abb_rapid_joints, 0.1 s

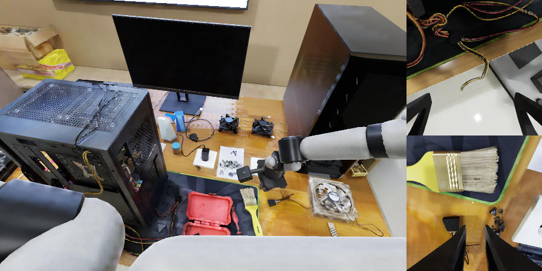R joints -59 36 -94 -88 10 36 -36, 422 -156 58, 1 -1 -100, 100 10 1, 20. L joints 25 127 -49 -120 49 -36 1, 183 398 91, 42 -29 -86, -57 -82 0, 89. Torso joints 709. Base. Camera 64 57 678, 70 0 -72, 1 -100 0
T_ROB_R: MoveAbsJ [-58.6,35.5,-93.9,-87.9,9.7,36.4,-35.7], vmax, fine, tool0;
T_ROB_R: g_MoveTo 20.2;
T_ROB_L: MoveAbsJ [24.8,126.8,-48.9,-120.5,48.8,-36.2,0.9], vmax, fine, tool0;
T_ROB_L: g_MoveTo 88.5;
Set_torso [709.3];
Set_base [0.0,0.0,0.0];

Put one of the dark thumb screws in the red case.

T_ROB_R: MoveAbsJ [-57.9,35.5,-92.4,-81.9,6.9,30.6,-38.2], vmax, fine, tool0;
T_ROB_R: g_MoveTo 19.7;
T_ROB_L: g_MoveTo 90.0;
